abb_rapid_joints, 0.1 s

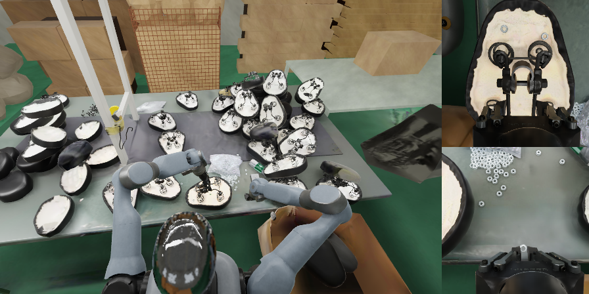R joints 60 41 -117 103 140 -26 31, 514 -282 103, 31 3 -95, 8 -100 0, 11. L joints 126 84 -70 -68 91 -29 -42, 576 -42 161, 4 -31 -95, 99 16 -1, 50. Camera -128 -61 1224, 70 -4 -71, -3 -100 2
T_ROB_R: MoveAbsJ [59.9,41.2,-117.2,102.8,140.2,-25.8,30.6], vmax, fine, tool0;
T_ROB_R: g_MoveTo 11.5;
T_ROB_L: MoveAbsJ [126.0,84.0,-69.7,-67.8,90.8,-28.8,-41.5], vmax, fine, tool0;
T_ROB_L: g_MoveTo 49.8;

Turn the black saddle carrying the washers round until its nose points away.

T_ROB_R: g_MoveTo 0.0;
T_ROB_L: MoveAbsJ [126.5,85.6,-68.4,-63.2,97.3,-21.2,-49.6], vmax, fine, tool0;
T_ROB_L: g_MoveTo 9.0;
